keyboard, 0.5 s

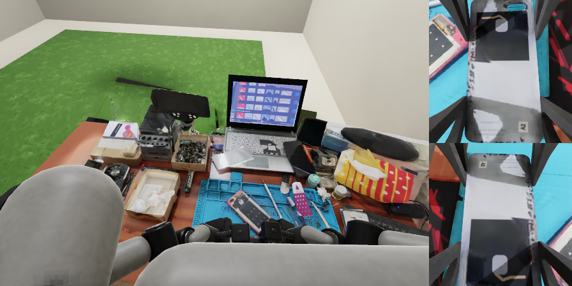R 146 625 187, -66 75 2, 2 -1 100, 72. L 63 627 189, 66 75 1, -3 4 -100, 71. Base. Camera 678, 1 73 68, 100 -2 0

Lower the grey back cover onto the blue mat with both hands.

R> a2 f10 s3 x5 L> a3 f10 s2 x5
